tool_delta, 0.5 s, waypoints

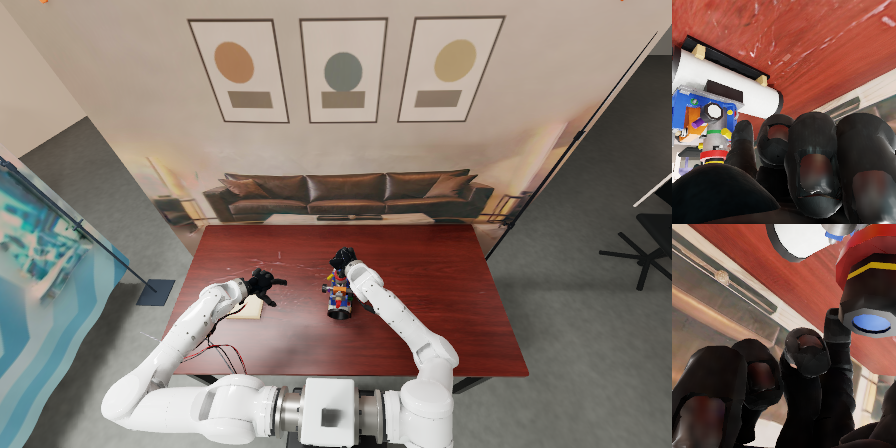R 5 1022 588, -16 99 -2, 13 0 -99, 33, tips -56 -131 168, -27 -170 162, -30 -151 102, -14 -149 95, -2 -130 70. L -266 1036 493, 39 91 -15, 38 -1 93, 73, tips -57 112 204, -34 196 198, -1 133 118, 2 131 100, 14 126 83. Camera 1282, -1 77 63, 100 2 0

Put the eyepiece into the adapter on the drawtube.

R501501501499500500516t495505500i495492504l500500500 L500500500500500500502i501499500r500500500l500500500
